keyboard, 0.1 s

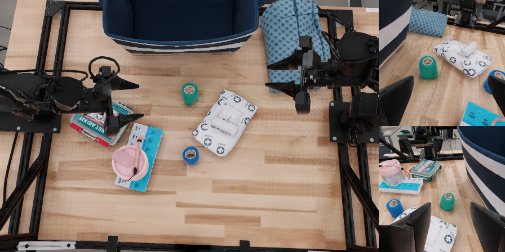R 197 766 335, -92 37 13, 14 1 99, 41. L -138 849 303, 92 35 15, 20 -9 -98, 80. Camera 1002, 0 96 27, 100 0 0

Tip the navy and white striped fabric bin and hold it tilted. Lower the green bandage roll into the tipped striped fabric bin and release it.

R> a4 r1 w4 i1 l2 x1 L> d4 f2 w1 q1 j2
